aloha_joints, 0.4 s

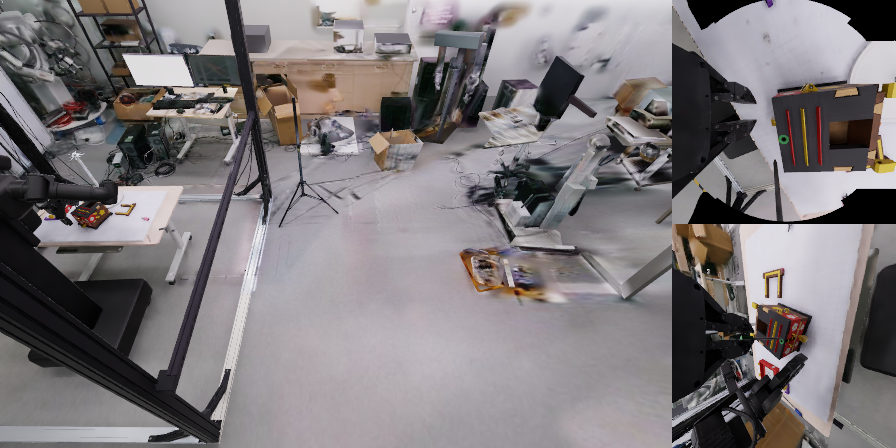R joints -40 -56 83 -146 85 -4 73, 292 -30 236, 56 29 -78, -19 96 22, 14. L joints -36 42 -65 -104 122 58 58, 255 72 87, -9 -27 -96, -38 -88 28, 33. Camera -1253 -1711 1713, 67 -1 -74, -2 -100 0
[-0.624, 0.742, -1.136, -1.823, 2.126, 1.004, 1.016, 0.31, -0.699, -0.980, 1.450, -2.542, 1.481, -0.077, 1.276, 0.13]

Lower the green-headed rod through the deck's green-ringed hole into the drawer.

[-0.624, 0.742, -1.136, -1.823, 2.126, 1.004, 1.016, 0.31, -0.765, -0.895, 1.493, -2.510, 1.570, -0.245, 1.305, 0.00]
